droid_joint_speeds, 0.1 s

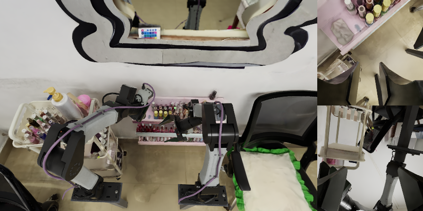R joints 4 115 60 -43 -51 66, 275 -61 138, -13 77 -62, -93 -31 -19, 87. L joints -22 91 57 -16 13 14, 351 56 186, 50 -44 -75, -65 -76 1, 34. Camera -97 -41 950, 55 1 -83, 3 -100 0

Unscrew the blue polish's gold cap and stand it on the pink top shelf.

[0.12, 0.20, -0.26, 0.82, -0.26, 0.67, 0.00, -0.09, 0.43, 0.08, 0.39, -0.05, -0.10, 0.63]
